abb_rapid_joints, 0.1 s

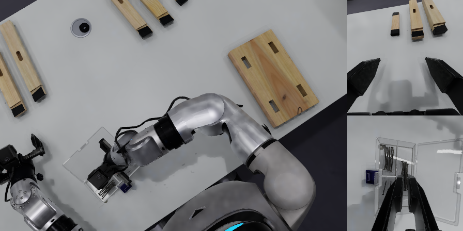R joints -70 -9 78 10 40 49 20, 235 127 28, 5 50 -86, 97 18 17, 6. L joints -25 27 7 28 -5 30 -20, 415 278 32, 84 -1 -53, -8 -99 -10, 85. Camera 142 -9 773, 14 -10 -98, -58 -81 0
T_ROB_R: MoveAbsJ [-70.1,-8.5,78.2,9.8,39.7,49.3,20.2], vmax, fine, tool0;
T_ROB_R: g_MoveTo 5.7;
T_ROB_L: MoveAbsJ [-25.4,27.4,7.3,28.0,-5.1,29.6,-19.5], vmax, fine, tool0;
T_ROB_L: g_MoveTo 85.0;

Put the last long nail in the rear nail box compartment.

T_ROB_R: MoveAbsJ [-71.1,-9.9,76.7,6.5,41.2,52.0,19.8], vmax, fine, tool0;
T_ROB_R: g_MoveTo 16.8;
